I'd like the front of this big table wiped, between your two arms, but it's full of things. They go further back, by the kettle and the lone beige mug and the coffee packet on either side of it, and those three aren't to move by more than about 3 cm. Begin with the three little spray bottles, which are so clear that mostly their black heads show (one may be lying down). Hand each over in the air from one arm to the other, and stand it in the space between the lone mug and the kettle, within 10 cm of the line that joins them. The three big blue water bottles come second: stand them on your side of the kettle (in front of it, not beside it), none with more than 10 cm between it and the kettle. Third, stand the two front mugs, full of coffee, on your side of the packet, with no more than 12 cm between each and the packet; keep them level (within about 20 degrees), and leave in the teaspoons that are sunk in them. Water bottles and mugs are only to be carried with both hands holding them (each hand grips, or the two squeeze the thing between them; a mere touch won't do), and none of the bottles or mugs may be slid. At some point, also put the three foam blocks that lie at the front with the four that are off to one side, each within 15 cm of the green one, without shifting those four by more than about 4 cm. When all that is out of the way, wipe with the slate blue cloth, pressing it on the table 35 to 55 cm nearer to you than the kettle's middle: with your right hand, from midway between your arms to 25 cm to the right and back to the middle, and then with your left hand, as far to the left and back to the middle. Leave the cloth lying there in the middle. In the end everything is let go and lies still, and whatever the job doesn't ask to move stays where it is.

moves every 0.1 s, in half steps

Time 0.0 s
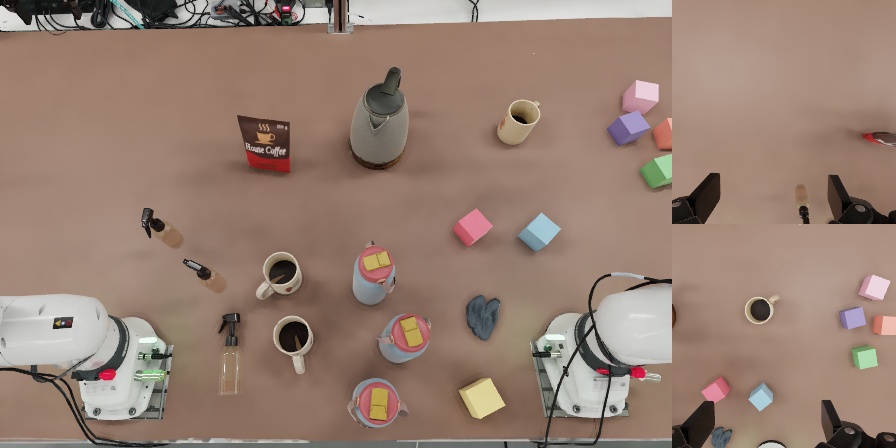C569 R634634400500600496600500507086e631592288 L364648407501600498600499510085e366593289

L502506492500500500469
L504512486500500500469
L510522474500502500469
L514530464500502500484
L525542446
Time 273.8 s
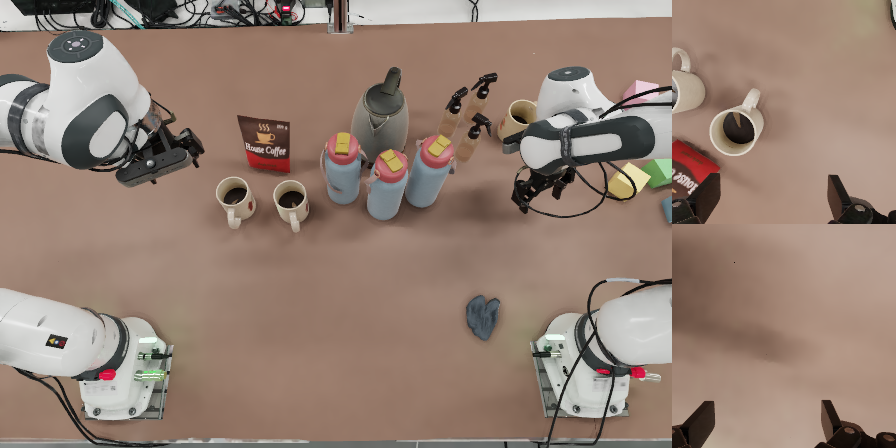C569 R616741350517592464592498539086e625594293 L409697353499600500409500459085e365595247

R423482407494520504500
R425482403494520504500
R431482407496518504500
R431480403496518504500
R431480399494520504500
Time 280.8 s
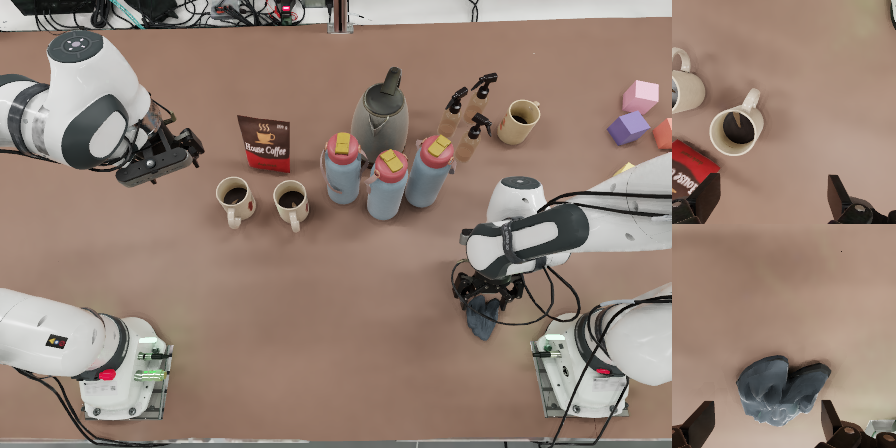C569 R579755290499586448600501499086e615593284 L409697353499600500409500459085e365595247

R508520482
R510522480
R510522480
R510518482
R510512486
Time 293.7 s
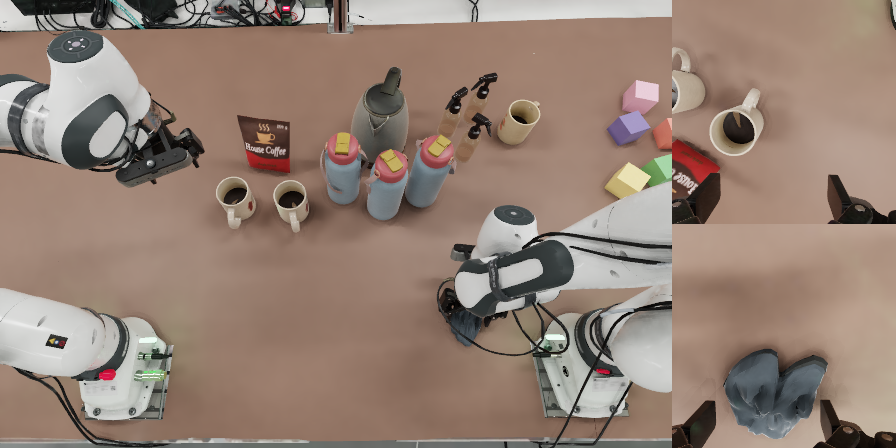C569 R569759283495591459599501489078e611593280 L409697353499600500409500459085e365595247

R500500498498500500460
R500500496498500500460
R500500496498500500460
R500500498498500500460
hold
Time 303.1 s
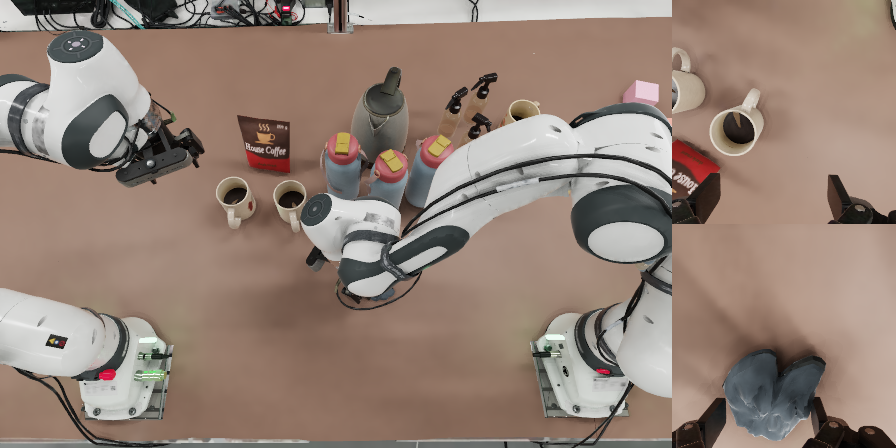C569 R518758307535592482549499587071e583616307 L409697353499600500409500459085e365595247

R638494487494498496490
R636494485494500496490
R634492483494500496490
R632492483494500496490
R630490481494502498490
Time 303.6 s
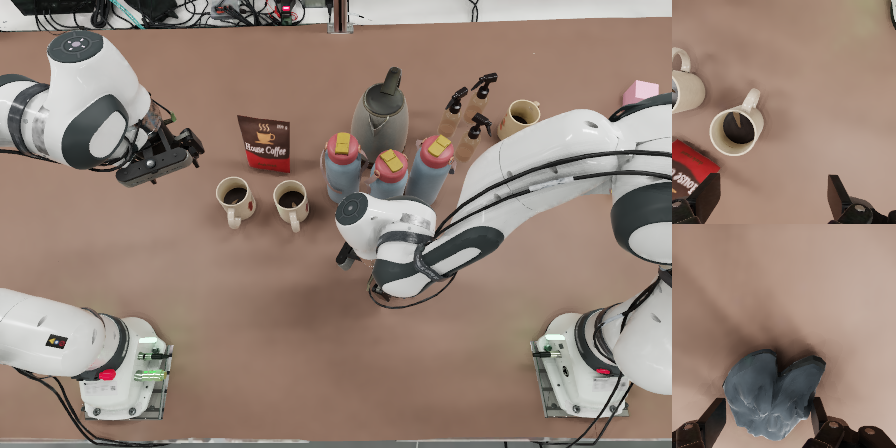C569 R535758309536592483547498588071e591609305 L409697353499600500409500459085e365595247

R630490481494502498490
R630490481494502498490
R628488481494502498490
R620488481494504498490
R596486481494504498490
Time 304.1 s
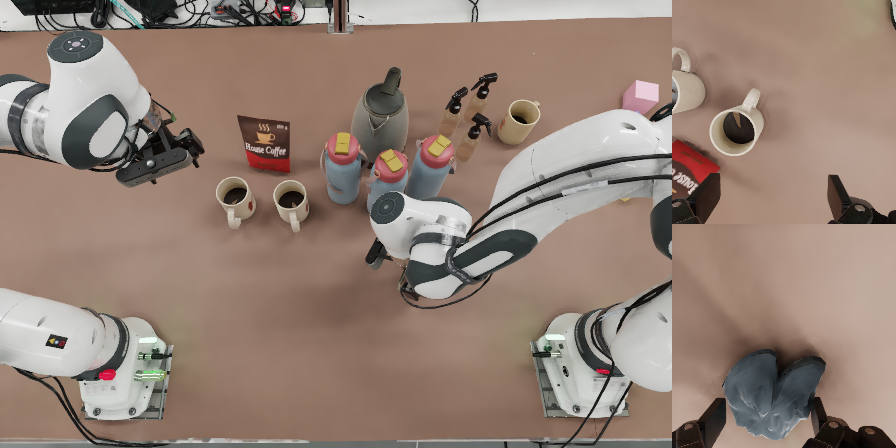C569 R552758309537591483547498588071e598603301 L409697353499600500409500459085e365595247

R586486481494504500490
R576486483494502500490
R570486485494502500490
R566486485
R558486487
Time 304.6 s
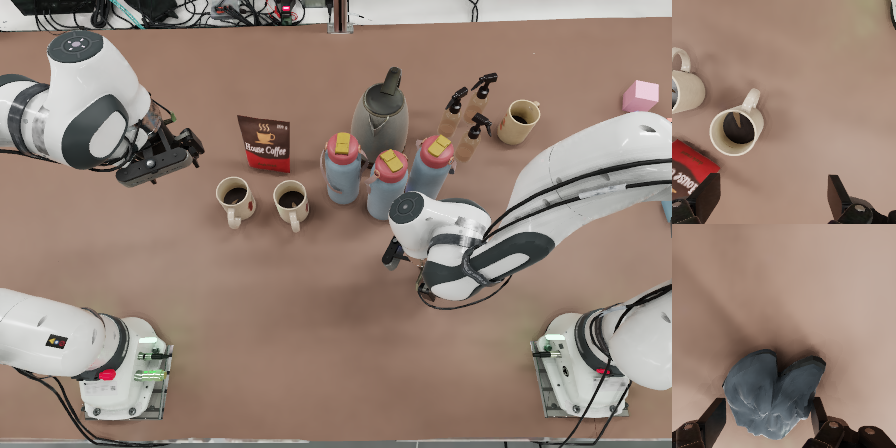C569 R560758309537591482547498588071e601601299 L409697353499600500409500459085e365595247

R554488487
R550488487
R550488487
R550488487496504502490
R548488487496504502490
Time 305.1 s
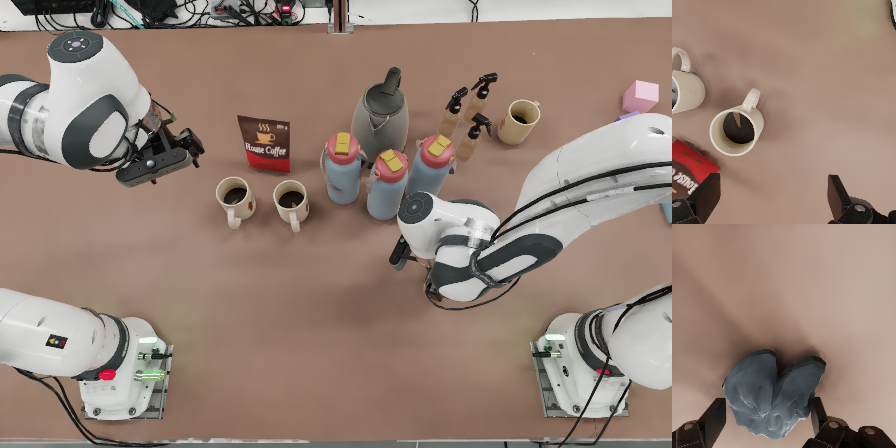C569 R564758309537591482547498588071e603600297 L409697353499600500409500459085e365595247

R542488486496504502490
R536488488
R532490488
R530490488
R500500500500500500490
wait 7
R490500500
R480500500
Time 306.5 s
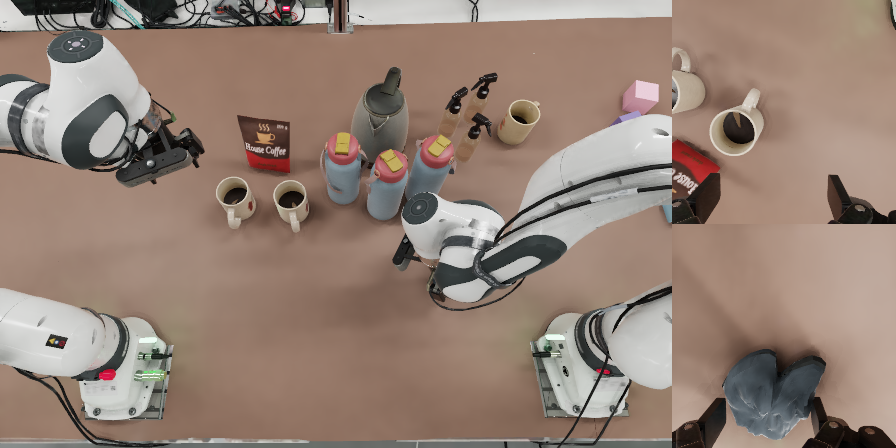C569 R565759309537591482546498589071e603599297 L409697353499600500409500459085e365595247

R468502498
R462502498
R450504497
R442506495
R428506495
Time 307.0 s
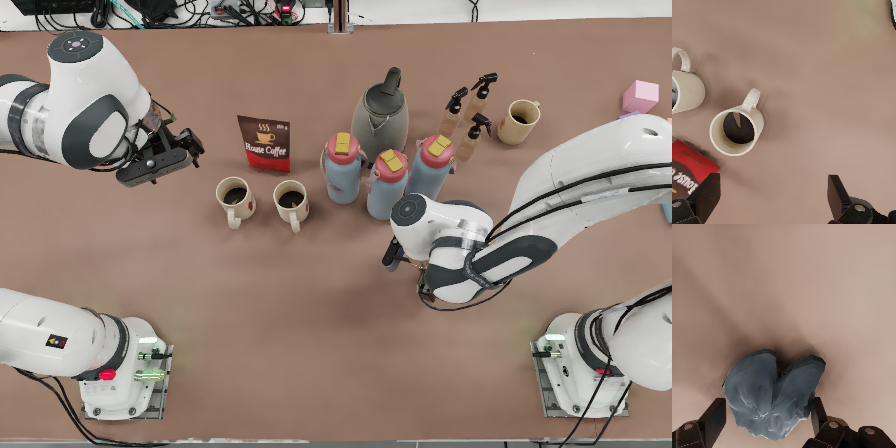C569 R558758308536592483546498589071e601601298 L409697353499600500409500459085e365595247

R420508493
R412508493
R408510493
R406510493
R406510493
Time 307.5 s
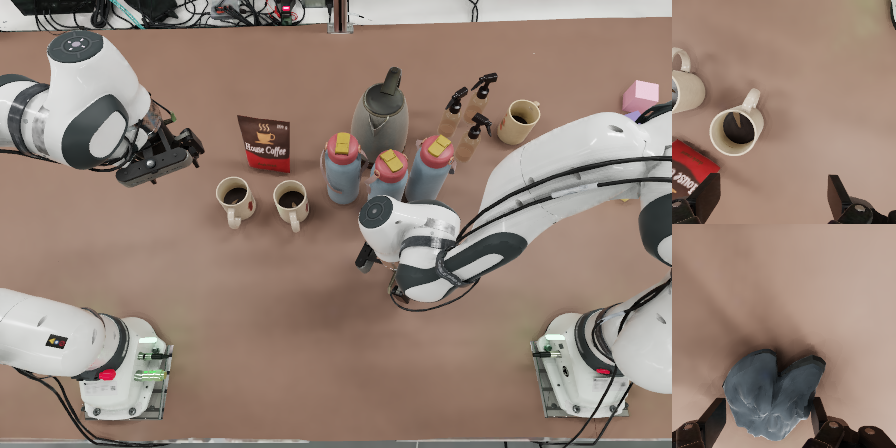C569 R542758308536592483546498589071e594606302 L409697353499600500409500459085e365595247

R406512493
R406512493
R406512495
R404512495
R404512495
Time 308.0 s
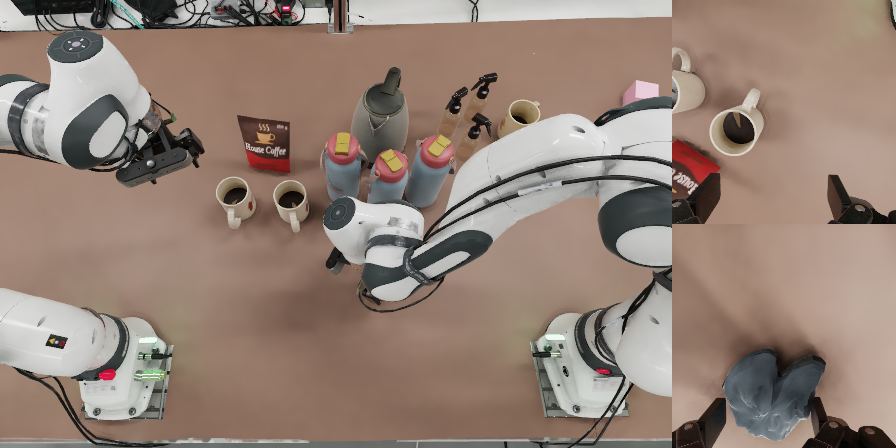C569 R526758307536592483546498589071e586612305 L409697353499600500409500459085e365595247

R404514495
R404514495
R404514495
R402514495
R406512495
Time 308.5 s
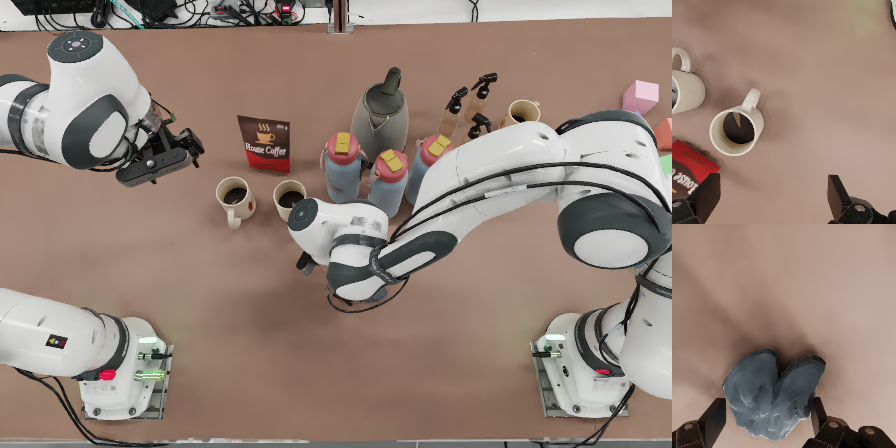C569 R510758306536592483546498589071e578620307 L409697353499600500409500459085e365595247

R428512495
R438514495
R446514495
R450512495
R452514495
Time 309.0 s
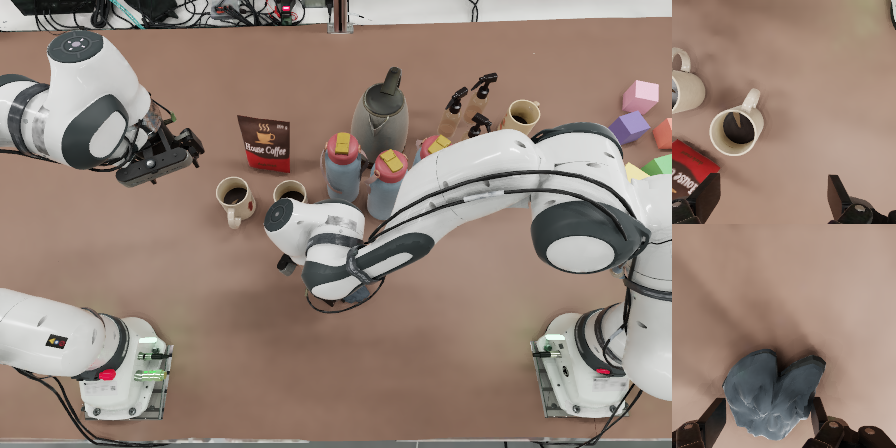C569 R500759306536591483546498589071e573627307 L409697353499600500409500459085e365595247

R458512496
R462512496
R466512496
R468512496
R468512496
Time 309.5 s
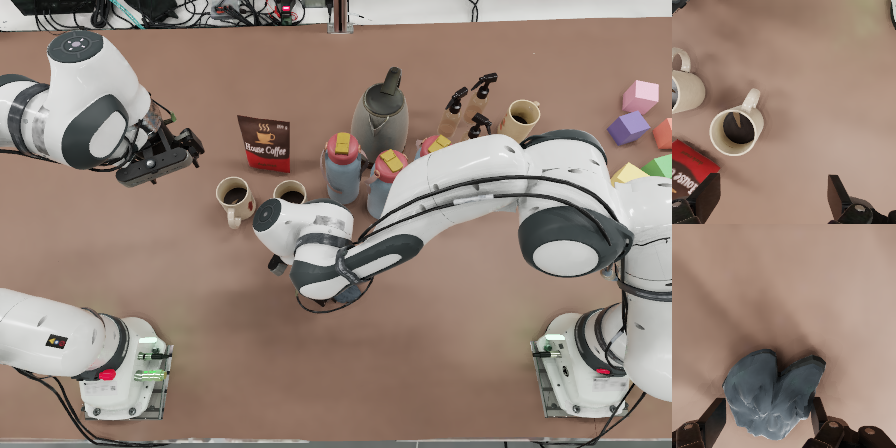C569 R495759306537591482546498589071e570630307 L409697353499600500409500459085e365595247

R472512496
R478512494
R482510494
R486510494
R488508496
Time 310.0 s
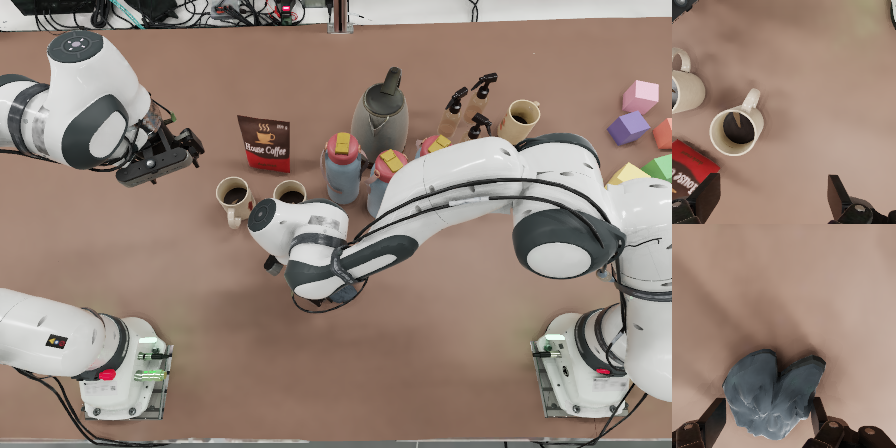C569 R493759306537591482547498589071e569632307 L409697353499600500409500459085e365595247

R500500500
hold
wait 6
R500500500500500500515
R500500500500500500515
R500500500500500500515
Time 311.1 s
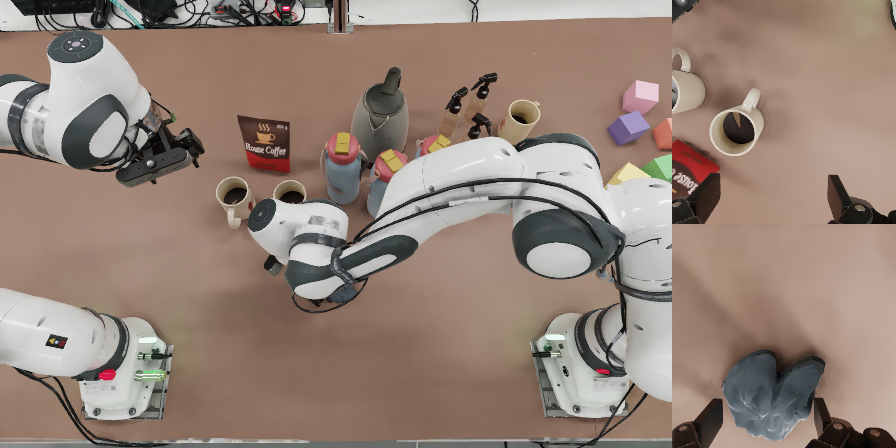C569 R493759306537591483547498588081e569632307 L409697353499600500409500459085e365595247

R500500500500500500511
R498494496
R496488496
R496486496
R496486496
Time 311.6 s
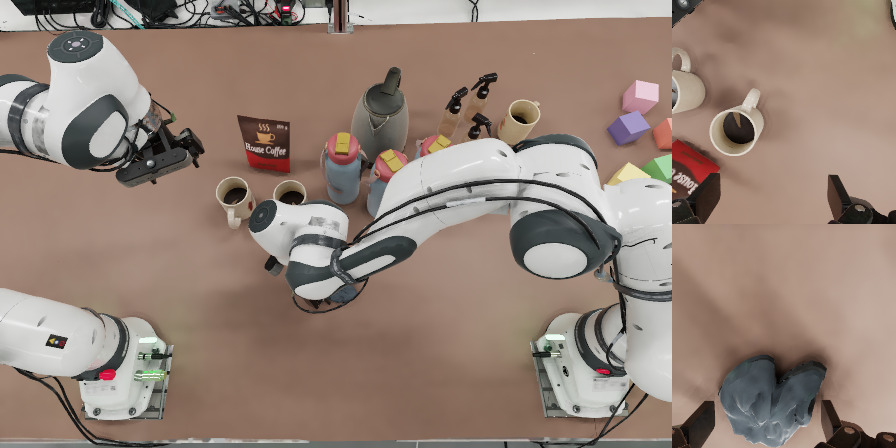C569 R493760306537591483547498588086e568633307 L409697353499600500409500459085e365595247

R500486498
R502488500
R504490500
R506492500
R506494498
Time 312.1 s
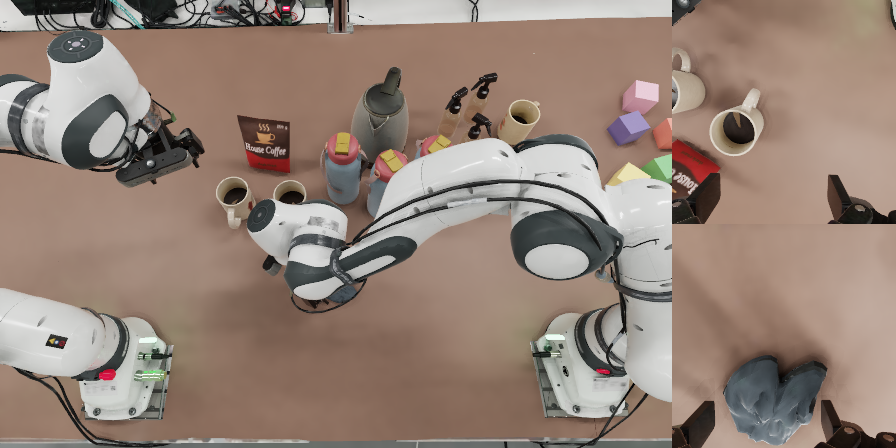C569 R492759306536592483546498589086e568632306 L409697353499600500409500459085e365595247

R508496498
R508498498
R504492498 L514494506
R500488500 L526488512500498500500
R492470502 L538482516500496500500
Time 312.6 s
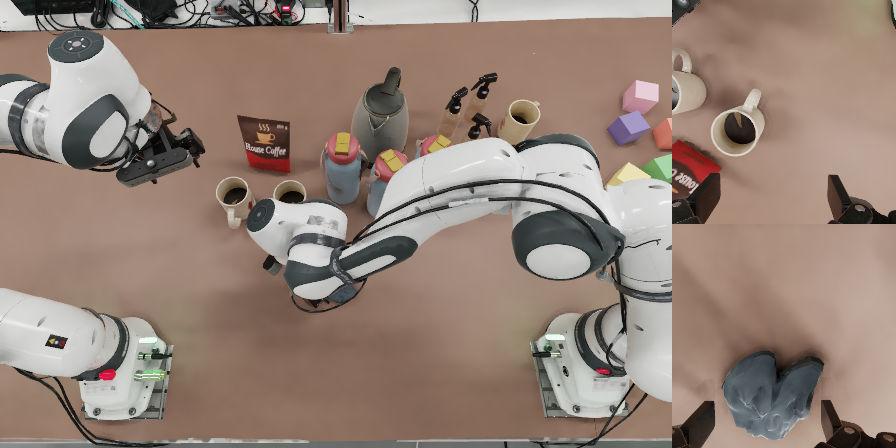C569 R493758307537591483546497589086e569632306 L410697353500600501408500460085e365594247

R484456506 L546478522500494500500
R476434510 L564472531498490500500
R470418510 L580466535498488502500
R472432504 L568472531496490502500
R494434500496508504500 L574472529496490502500
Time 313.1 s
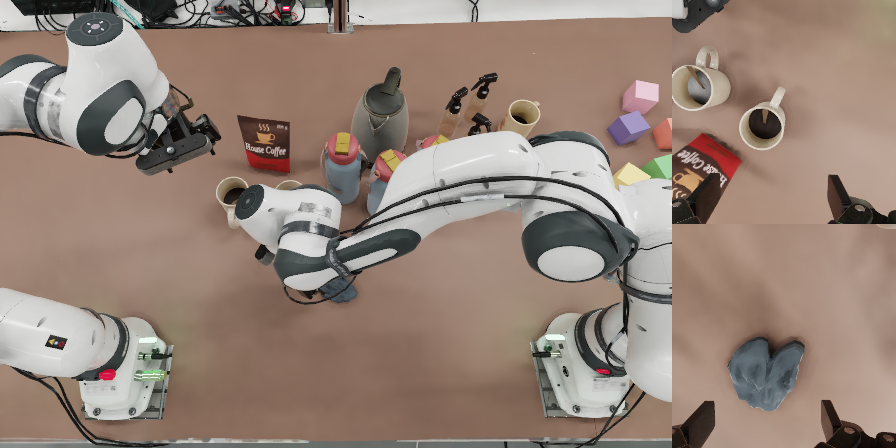C569 R490746310537592485547495588086e571628305 L420692358500600503410501457085e368593252

R518436498496514506500 L578470531496488502500
R534440498496516506500 L578468531496488502500
R554434503498520508500 L586466529496486504500
R564430505500522508500 L590464529496486504500
R562434501500522510500 L586468529498486504500
